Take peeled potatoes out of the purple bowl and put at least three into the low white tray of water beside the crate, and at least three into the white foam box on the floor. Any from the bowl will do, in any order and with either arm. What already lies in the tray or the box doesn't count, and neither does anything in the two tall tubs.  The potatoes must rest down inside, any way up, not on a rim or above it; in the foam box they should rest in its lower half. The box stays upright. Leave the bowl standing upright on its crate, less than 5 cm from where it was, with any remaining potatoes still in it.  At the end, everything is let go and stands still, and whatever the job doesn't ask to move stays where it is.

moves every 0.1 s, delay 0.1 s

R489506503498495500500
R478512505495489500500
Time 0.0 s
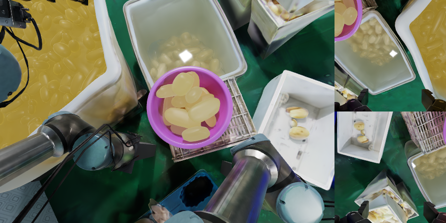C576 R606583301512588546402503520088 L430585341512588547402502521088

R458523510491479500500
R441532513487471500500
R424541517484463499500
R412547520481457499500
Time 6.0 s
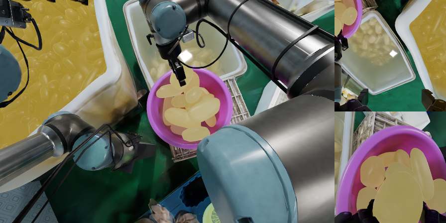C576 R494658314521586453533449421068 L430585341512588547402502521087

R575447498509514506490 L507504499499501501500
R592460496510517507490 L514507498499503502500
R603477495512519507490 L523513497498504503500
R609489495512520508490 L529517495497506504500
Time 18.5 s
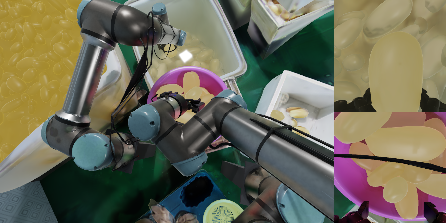C576 R501660297533584544408517536088 L473770415508598484405503470075

hold
hold
hold
hold
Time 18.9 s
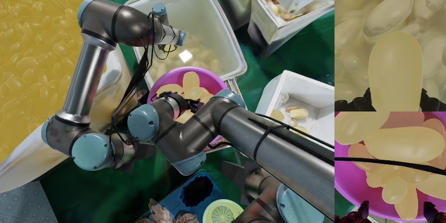C576 R501661297533584543409517537088 L473771415508598484405503470075

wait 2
R503507504499500497500 L500507500
R505516509498500494500 L501515500
R510526515497500492500 L501526500
R513535519496500490500 L501536500
R516540522497500492500 L501540500
R519543522498500494500 L501543499
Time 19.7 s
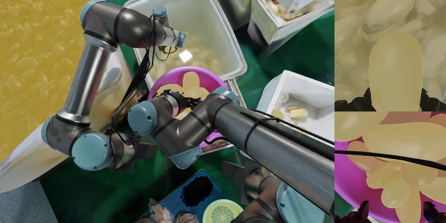C576 R503667300539583541410524536088 L473777415508598484405503470075

R519540521499500497500 L501540499
R519538518 L501537499
R516530514 L501530499
R513523511 L500524499
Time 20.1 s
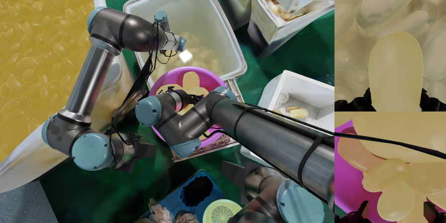C576 R507677305541582540411527536088 L473786415508598484405503470075

R509516507 L500517499
R506510504 L500511500
R503506502500500500460 L500507500500500501514
R502503501500500500460 L500505500500500501512
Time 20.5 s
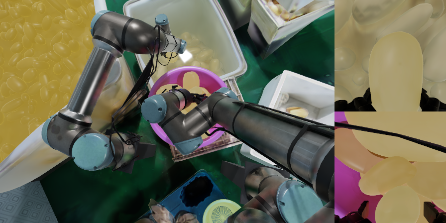C576 R509680307541582540411527536088 L473790415508598484405503470075

R501501500500500500460 L500503500500500501512
L500502499500500501512
R501500500500500500460 L500502499500500500512
R500500500500500500460
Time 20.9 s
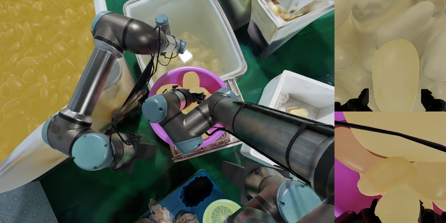C576 R509681307541582540410527536061 L473790415507598484405502470087

R500500500500500500460
R500500500500500500460
hold
hold
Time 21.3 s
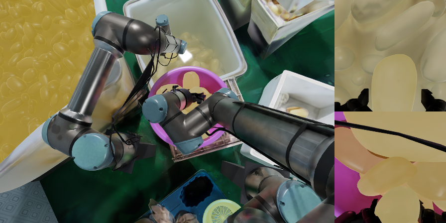C576 R509681307541582540410527536061 L473791415507598484405502470087

hold
R497489496 L499491500
R494479493500501500490 L498482501
R492465491 L498471502
R490454491 L498461504
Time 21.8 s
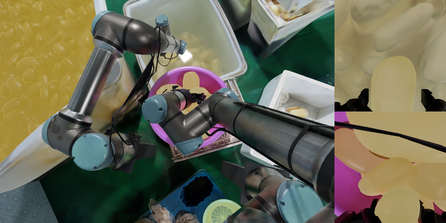C576 R509679306541582540411527536061 L473790415508598484405502470087

R495439494 L498453504
R500428497 L499448504
R518422504500497502490 L499440503
R534420510498494503490 L499433503
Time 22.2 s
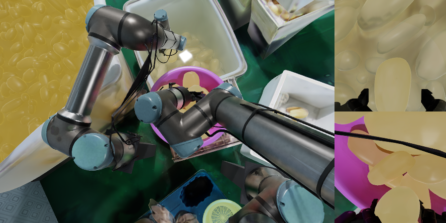C576 R508664305541582540411527536061 L473778415508598484405503470087

R560433516496490506490 L500424502
R579446521495486509490 L500417501
R596464520493482511490 L501412498
R605478519493480512490 L502409495
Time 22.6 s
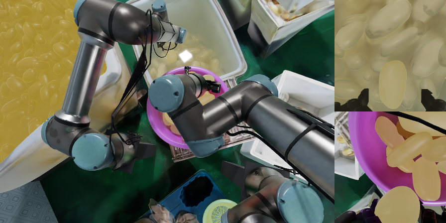C576 R520650308535585539407524529061 L473763415508598484405503470087

R609493513493478513490 L504408490501501500492
R611505507493477513490 L506407486501501499492
R609519499493477513490 L508409480501504499492
R607530492493477513490 L509410476500506499490
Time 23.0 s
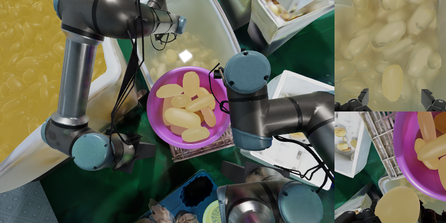C576 R549648312516592536401514508061 L474739413508598484404503471084

R602543484494478513490 L511412470500511498495
R597552478494478513490 L513414465500516498500
R590561471494479513490 L515417459500519497500
R585568467494480512490 L517421453500521497500
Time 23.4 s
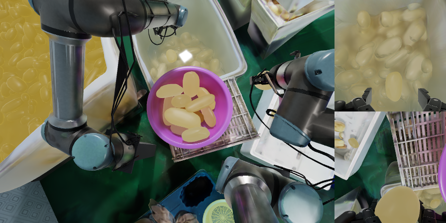C576 R574659309500595531401504489061 L476718406508598483402504480077

R578574462494481512490 L519424448500522497500
R573579459494482511490 L520427445500522497500
R568582456494483511490 L521430442500522497500
R565584454494483511490 L522432440500521497500
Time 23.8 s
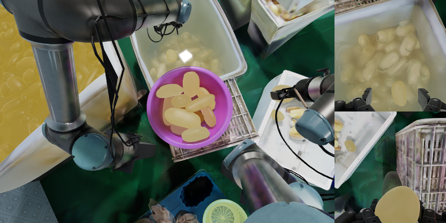C576 R593678300486596524404493474061 L481701393507598482400507498078

R563586453494483511490 L523435437500521497500
R562587452494483511490 L523436435500521497500
R562588452494482511490 L524439433499522497500
R563588452494482511490 L524441431499522497500
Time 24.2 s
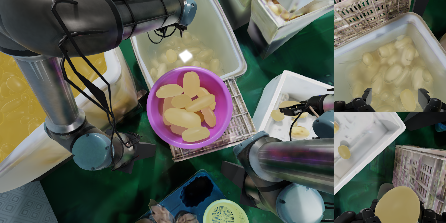C576 R609698289475595516410483461061 L487685378506598481402510516078

R563588452494482511490 L525445429499523497500
R563589451493482511490 L525448428500523497500
R563589451493482511490 L526451426500524496500
R563589451493482511490 L527454424500524496500
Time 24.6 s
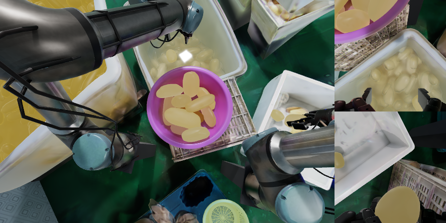C576 R622717279466594508417474451061 L492674364505598479406512532078

R561591452493482511490 L527458422500525496500
R560592453493482511490 L528462420500525496500
R557595456493482511490 L528467419500526496500
R554598458493482511490 L528471417500526497500
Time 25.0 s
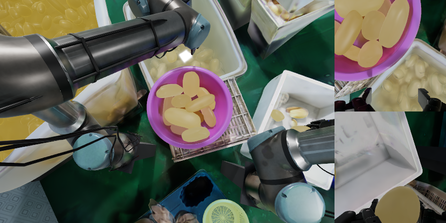C576 R639741266456590495430462440061 L500663343504597478416515552078

R548602462493483510490 L529477416499525497500
R544605466494484509490 L529482415499525497500
R536608471495489507490 L527491419499523497500
R531611476497493504490 L526499423500523497500
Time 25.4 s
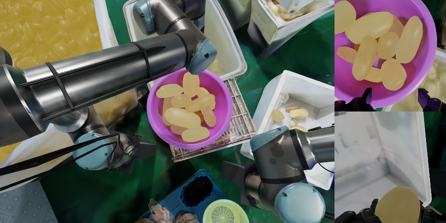C576 R651765258450585484442453433061 L507658323502597477429518569078

R523605482498496502490 L522507433500521497500
R517599487 L519514441500520497500
R511581492 L514519456500518497500
R506566495 L509522467500516497500
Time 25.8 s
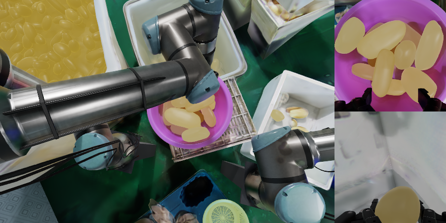C576 R656790254449584481445451432061 L512660307500597476443519580078

R503544497 L506518480500511498500
R502527499 L503512488500507499500
R502515499 L502507494500504499500
R502507500 L501503497
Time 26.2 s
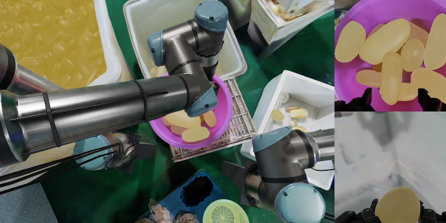C576 R657800253449584481445451432061 L514664303499597476450520584078

R502503500 L500501498
R501502500 L500501499
R501501500
hold
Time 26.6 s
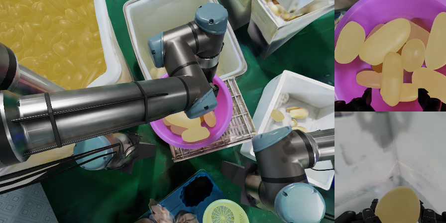C576 R657801253450584481445451432061 L514664302499597476451521585078

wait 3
R500509500 L499505498502499497500
R500518500 L498510496504498493500
R500534501 L497519494508497486500
R500546501 L496526491511496481500
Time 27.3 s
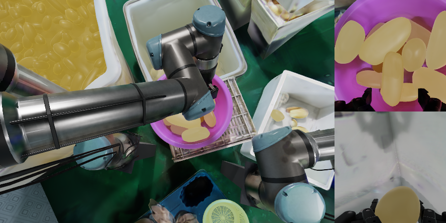C576 R657804253450584481445451432061 L514666302503598478451521585078

R500559501 L497533490512495480500
R500568501500500501490 L498537490512495480500
R499569501 L501541491508496486500
R499568501 L504545492505498490500
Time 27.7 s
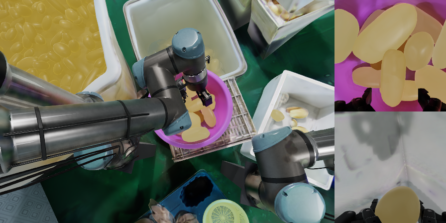C576 R657816253449584480445451432061 L513673300518598487452520585078

R499560501 L506544493503499495500
R499552501 L507542494
R499539500 L506534496
R499529500 L505526497
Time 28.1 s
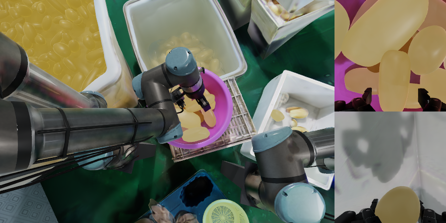C576 R657832253449584480445451432061 L515684298524597491452520585078

R499519500 L504518498
R499512500 L502512499
R499507500500500500519 L501507500500500500460
R499504500500500500519 L500503500500500500460
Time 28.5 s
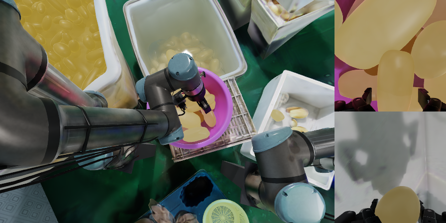C576 R657837253449584480445451432061 L516688297524597491452520585078

R499502500500500500519 L500502500500500500460
R500501500500500500519
R500501500500500500516 L500501500500500500460
L500500500500500500460
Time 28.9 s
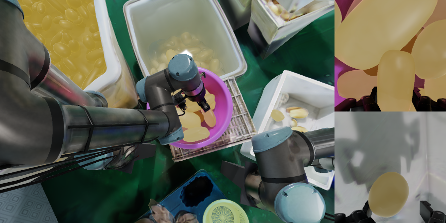C576 R657837253449584480445451432079 L516688297525597491452520585058

L500500500500500500460
L500500500500500500460
hold
hold
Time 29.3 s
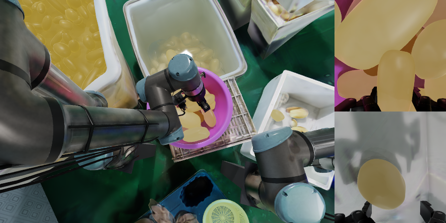C576 R657837253449584480445451432080 L516688297525597491452520585058

R502488501 L498493501
R504476502 L496486501499499500490
R506461503 L495477501
R510450504 L495470502
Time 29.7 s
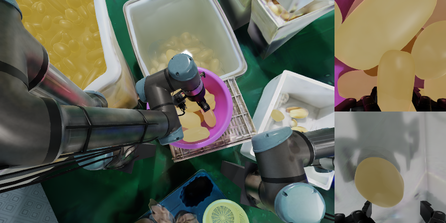C576 R657834253449583480446451432080 L515687297524597491452520585058

R509435503 L496464502
R507423503 L497461502
R505408502 L498453503
R503397502 L499447504
